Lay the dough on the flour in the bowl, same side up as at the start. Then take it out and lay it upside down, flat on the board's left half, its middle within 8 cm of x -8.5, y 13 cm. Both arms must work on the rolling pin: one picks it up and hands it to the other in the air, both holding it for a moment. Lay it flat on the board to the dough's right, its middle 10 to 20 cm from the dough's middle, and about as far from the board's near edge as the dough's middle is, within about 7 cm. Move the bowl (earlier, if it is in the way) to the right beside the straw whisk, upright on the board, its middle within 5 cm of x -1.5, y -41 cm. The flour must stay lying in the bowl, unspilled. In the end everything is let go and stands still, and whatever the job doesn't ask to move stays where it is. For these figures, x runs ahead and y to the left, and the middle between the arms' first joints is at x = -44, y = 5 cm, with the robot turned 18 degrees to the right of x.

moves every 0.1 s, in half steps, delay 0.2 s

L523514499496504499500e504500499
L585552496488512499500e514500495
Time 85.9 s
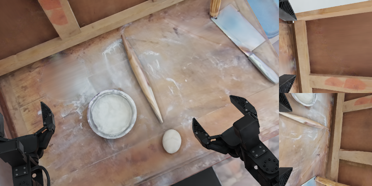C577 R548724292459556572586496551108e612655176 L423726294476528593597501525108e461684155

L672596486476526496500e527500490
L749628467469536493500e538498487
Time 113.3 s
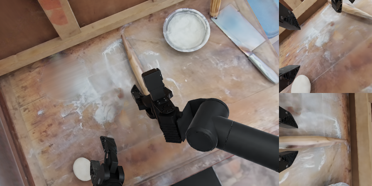C577 R507765316472576559592503540050e595683246 L473747264473572564463553424079e448681155

R498510510
R496512509
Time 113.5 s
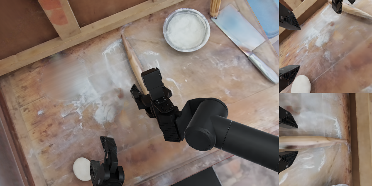C577 R506766316472576559592503540050e594683246 L473747264473572564463553424079e448681155

R496508507
R496506507
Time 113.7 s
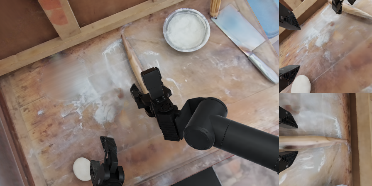C577 R506768317472576559592503540050e594683246 L473747264473572564463553424079e448681155

R498508508
R499506506
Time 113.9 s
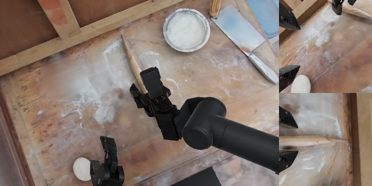C577 R506768317472576559592503539050e593683246 L473747264473572564463553424079e448681155

R499502504
hold
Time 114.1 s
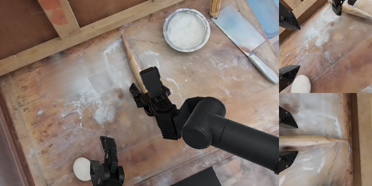C577 R505769318472576559592503539050e592683247 L473747264473572564463553424079e448681155

hold
hold
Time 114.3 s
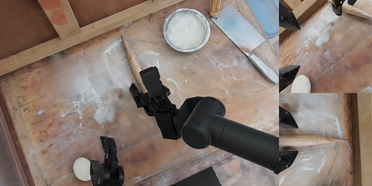C577 R505769318472576559592503539050e592683247 L473747264473572564463553424079e448681155

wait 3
R500500500500500500460 L500500500500500500491
R500500500500500500460 L500500500500500500491
R500498500500500500460 L500500500500500500492
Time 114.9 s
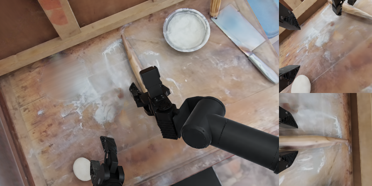C577 R505769318472576559592503539046e592683247 L473747264473572564463553424078e448681155

R500498500500500500472
R500498500500500500472
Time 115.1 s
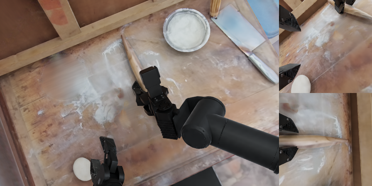C577 R505769318472576559592503539030e592683247 L473747264473572564463553424072e448681155

R500498500500500500472
R500478492500488498490
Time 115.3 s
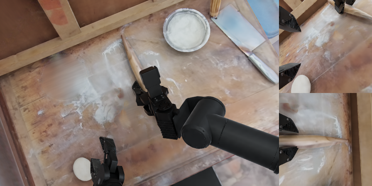C577 R505769318472576559592503539030e592683247 L473747264473572564463553424070e448681155

R500458484503478495490
R503452480506468493490 L509500504498496489500
R500456475506462493490 L518500511497494477500
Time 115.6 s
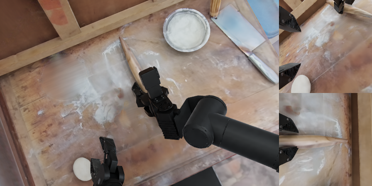C577 R505767317470576558590502544030e594682248 L473747264473572564463553424070e448681155

R501470478508460494490 L522494520497490468500
R499478479510462494490 L521492524496488466500
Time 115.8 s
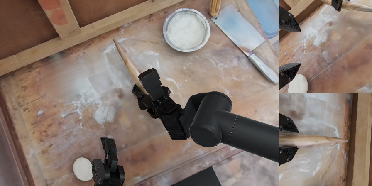C577 R505762314465576555584499555030e599679250 L475748264476575562468554422070e448681155

R502490476508462494490 L524490526496488466500
R502494476508460494490 L524492526498490467500
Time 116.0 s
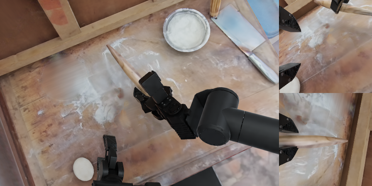C577 R505759312458575552575496566030e604676253 L478748265484578560477556420070e448681156

R503496478510462494490 L525494525498490465500
R503498478510462494490 L521494524496488466500
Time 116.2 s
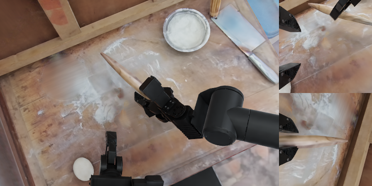C577 R505759309453575547565493576030e607674256 L481747268492581558488557419070e449682157

R502498476509462496490 L521494526496488466500
R501498478509462496490 L524496526496488464500
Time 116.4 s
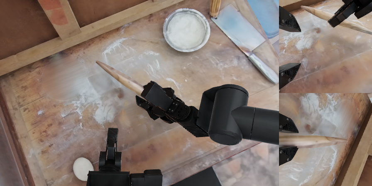C577 R505758306448574543553489584030e610671258 L484747270501583556498556417070e450683158

R502500476509462496490 L521500524496488466500
R501498478509462496490 L521500524496488466500
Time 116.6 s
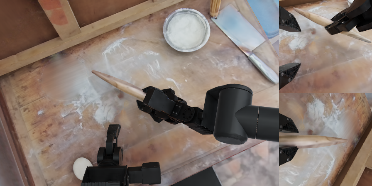C577 R505758304444574537541486590030e612668260 L487747272509583555509554416070e451683159

R503498478509462496490 L518502521495490468500
R501498480511462498490e513484507 L516502520496490472500
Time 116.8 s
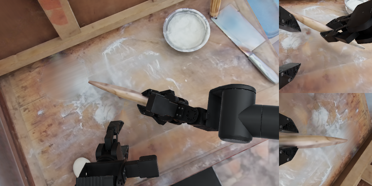C577 R505758301440573532528482594030e613666262 L491747274518582554519551416070e452684160

R503500478511462498490e512488503 L512504517497490477500
R506504477509462498490 L513504513497492479500
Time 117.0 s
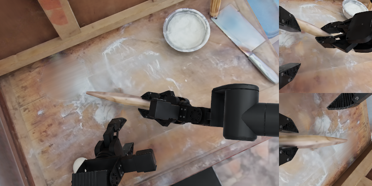C577 R504758299436573525514479597030e615664263 L493747276526581553528547416070e453684161

R506504477508462500490 L508504510496494483500
R504500482510462500490 L506504510497494485500
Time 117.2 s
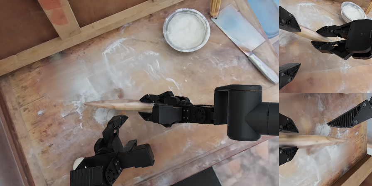C577 R504758296433572518500475597030e616663264 L495747278531578553534543417070e455685162

R507500479511464498490 L502502507500496492500
R508496477510464500490 L498502501
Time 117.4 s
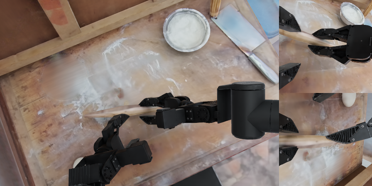C577 R504758293431571511486472595030e616661265 L496748278535577553539540417070e455685162

R508482475508468500490
R511476482506476499490
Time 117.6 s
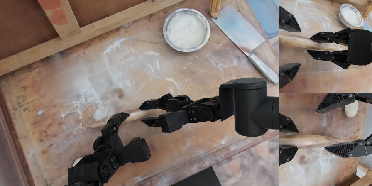C577 R504757290429571504474469591030e616660266 L497748279537576554540539417070e456685162

R506472483506482501490
R505476487502492500490 Le489498503
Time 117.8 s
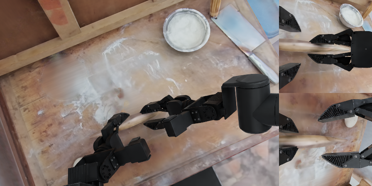C577 R505756288430571498464466587030e617658267 L497748279537576554540539417070e456685162

R504480491 Le486498505
R503482495
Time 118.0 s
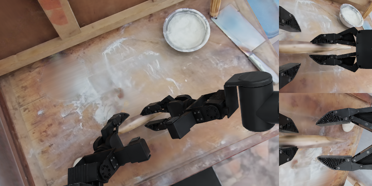C577 R506753286429571496460465585030e618656268 L497748279537576554541539417070e456685162

R503484497
R503484497
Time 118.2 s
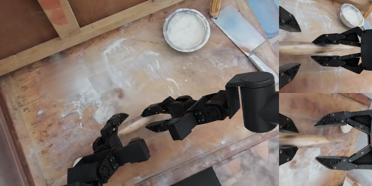C577 R506751285429571495459465584030e619655268 L496748279536576554541539417070e455685163

R503484497
R503486497
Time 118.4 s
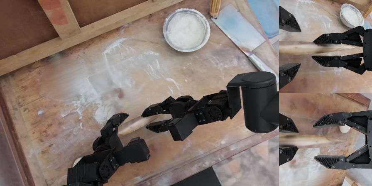C577 R506750285429571495459465584030e620654268 L496748279536576554541539417070e455685163

R503492497
R500496498
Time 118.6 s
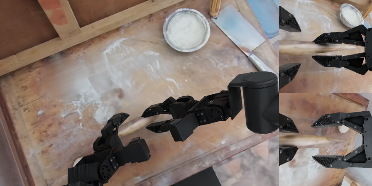C577 R507748284429571495459465584030e621653268 L496748279536576554540539417070e454685163

hold
hold
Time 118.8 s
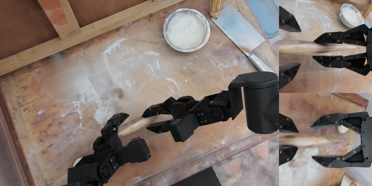C577 R507748284429571495459465584030e621653268 L496748279536576554541539417070e454685163

hold
L500500500500500500460
L500500500500500500460
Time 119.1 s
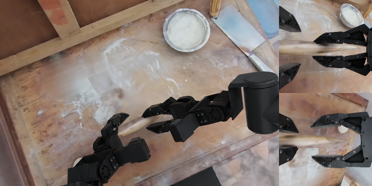C577 R507748284429571495459465584030e621653268 L496748279536576554541539417070e454685163

L500500500500500500460
L500500500500500500460
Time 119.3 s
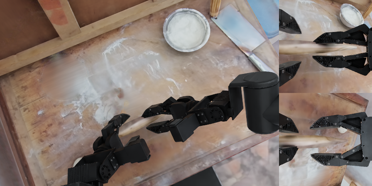C577 R507748284429571495459465584030e621653268 L496748279536576554541539417053e454685163

L500500500500500500468
L500500500500500500468
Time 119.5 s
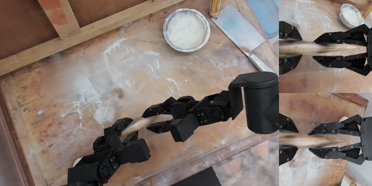C577 R507748284429571495459465584030e621653268 L496748279536576554541539417032e454685163

L500500500500500500468
hold
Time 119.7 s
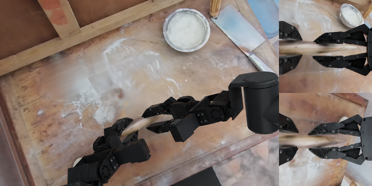C577 R507748284429571495459465584030e622653268 L496748279536576554541539417032e454685163

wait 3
R500500500500500500537
R500500500500500500537
R515478497502500500532 L495520497495494497490
R528460494500500500515 L489538493491488494490
